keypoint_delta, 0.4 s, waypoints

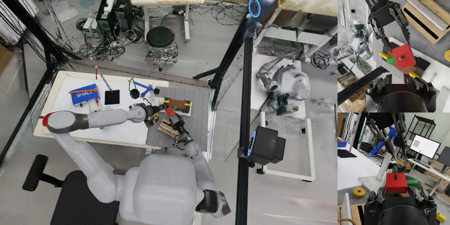R 40 1145 423, -43 23 88, 77 -41 48, 52. L -1 1077 459, 55 70 46, -77 64 -5, 26. Camera 1294, 1 93 36, 100 -1 0

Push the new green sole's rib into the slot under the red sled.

R500500500532483520468517480 L479495507514503481493488524
